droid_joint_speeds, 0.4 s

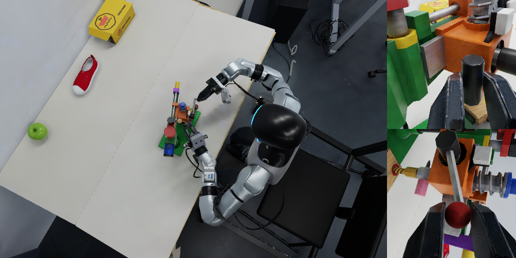R joints -36 -49 8 -3 -19 -44 42, 306 -61 172, 38 87 -32, 16 29 95, 17. L joints -32 67 -54 -34 -50 -7 32, 301 55 146, 83 -55 -7, -56 -83 -5, 15. Camera 156 274 1159, 11 -21 -97, -88 -47 0

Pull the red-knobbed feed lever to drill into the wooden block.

[0.25, -0.03, -0.13, -0.37, -0.03, 0.29, 0.02, 0.82, -0.01, 0.03, 0.00, 0.07, -0.02, -0.08, -0.21, 0.85]
